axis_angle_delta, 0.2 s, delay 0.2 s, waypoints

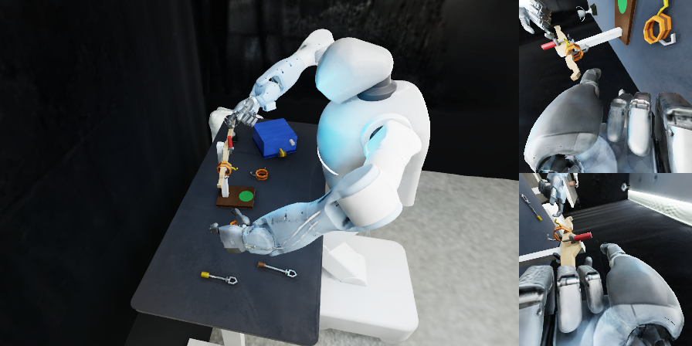R 491 -49 332, 3 100 1, -55 0 84, 32, tips -54 -73 198, -50 -111 198, -27 -76 98, -7 -80 92, 11 -87 83. L 480 294 164, 26 -85 -46, 72 49 -50, 62, tips -56 61 200, -55 134 200, -22 76 100, -3 78 94, 16 85 83. Camera 309 932 973, 7 -74 -67, -100 -10 0

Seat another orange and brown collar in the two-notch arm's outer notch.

right position: 0.0 0.0 0.0; rotation: 0.27 -0.45 -0.85 0.2; gripper: 3.4; thumb: 0.0 0.0 0.0; index: 0.0 0.1 0.0
left position: -0.1 -4.3 -6.2; rotation: 0.94 0.33 -0.12 24.4; gripper: 6.6; index: 0.0 -0.1 0.0
